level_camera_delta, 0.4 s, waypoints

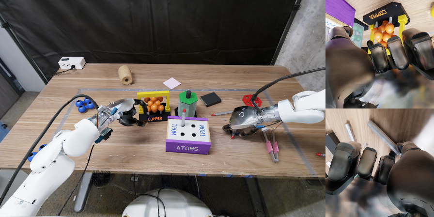R 305 624 431, 10 98 15, 84 0 -55, 8, tips -17 -151 236, -17 -170 237, -3 -138 146, 20 -138 142, 36 -148 131. L -74 516 438, 64 75 16, -8 -14 99, 38, tips -32 143 230, -32 189 231, -6 148 137, 11 154 131, 27 162 117. Camera 631, -1 73 68, 100 1 0

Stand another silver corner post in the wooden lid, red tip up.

R488445498495510515492t500500500i500500500m500500500 L500500500500500500503t500500500i500499500m500500500r500500500
